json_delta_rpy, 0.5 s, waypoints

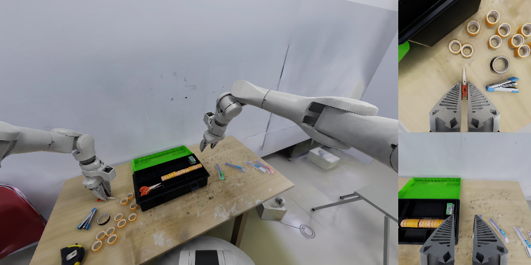R 537 -19 191, 41 20 -89, 44 -90 0, 57. L 367 501 16, 0 0 -100, -99 17 0, 15. Base. Camera -120 26 672, 87 0 -50, -1 -100 -1

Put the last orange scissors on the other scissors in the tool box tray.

{"right": {"position": {"x": -0.5, "y": 0.2, "z": -0.8}, "rotation": {"roll": 0.2, "pitch": 0.2, "yaw": 0.3}, "grip": 0.49}, "left": {"position": {"x": -5.0, "y": -5.0, "z": 35.0}, "rotation": {"roll": -0.3, "pitch": -0.2, "yaw": 0.1}, "grip": 0.10}, "base": {"forward": -0.3, "left": -0.4, "turn_left": 0.0}}
